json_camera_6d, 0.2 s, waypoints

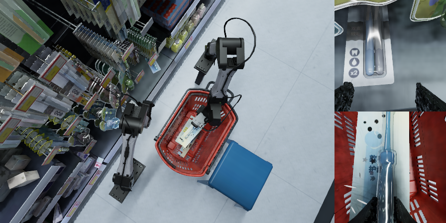R 189 54 1144, -24 48 84, -74 -65 16, 18. L -217 -21 1282, -53 -34 77, 63 -77 9, 63. Camera 1488, 0 -19 -98
{"right": {"position": [0.189, 0.054, 1.144], "rotation": [-0.624, 0.588, -0.514, -0.743, -0.651, 0.157], "gripper": 0.018}, "left": {"position": [-0.217, -0.021, 1.282], "rotation": [-0.563, -0.539, -0.627, 0.632, -0.769, 0.093], "gripper": 0.063}}

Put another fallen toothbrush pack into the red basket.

{"right": {"position": [0.192, 0.105, 1.181], "rotation": [-0.556, 0.645, -0.524, -0.816, -0.545, 0.194], "gripper": 0.013}, "left": {"position": [-0.233, -0.012, 1.285], "rotation": [-0.538, -0.521, -0.663, 0.552, -0.812, 0.190], "gripper": 0.062}}
